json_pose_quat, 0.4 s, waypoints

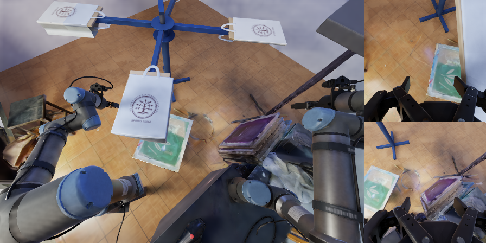R 377 -611 1087, 45 1 -89, 2 -100 -1, 88. L 547 423 869, 37 -5 -93, -14 -99 0, 87. Camera 70 2 1654, 40 -4 -91, -5 -100 2
{"right": {"position": [0.377, -0.611, 1.087], "rotation": [0.004, -0.973, -0.007, -0.231], "gripper": 0.088}, "left": {"position": [0.547, 0.423, 0.869], "rotation": [0.012, 0.980, -0.067, 0.189], "gripper": 0.087}}

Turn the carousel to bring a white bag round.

{"left": {"position": [0.538, 0.396, 0.870], "rotation": [0.012, 0.981, -0.050, 0.189], "gripper": 0.088}}
